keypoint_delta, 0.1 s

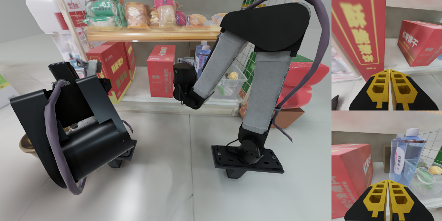R 98 264 558, 26 4 96, 96 -4 -26, 0. L -269 267 501, 22 25 94, 98 -8 -20, 0. Camera 422, -2 66 75, 100 2 0

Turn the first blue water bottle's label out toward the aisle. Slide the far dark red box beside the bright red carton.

R507491482552492485549493476 L472491489473492509473488506
